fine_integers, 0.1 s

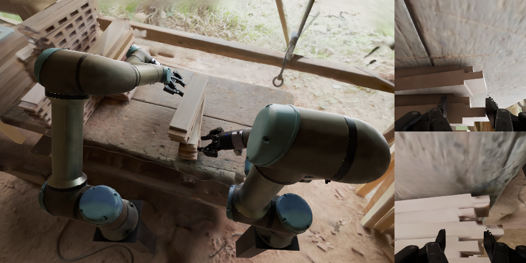R 315 -9 87, 19 79 -58, -97 24 0, 56. L 638 92 87, -21 -79 -57, 97 -25 -1, 55. Camera -198 -3 939, 56 1 -83, 4 -100 1
31502,-916,8663,-14114,17993,7360,5570,63811,9207,8693,18794,14563,-9836,5527

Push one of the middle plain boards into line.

30410,-343,8865,-14124,18001,7363,5521,63081,8254,8923,19204,14191,-10052,5481
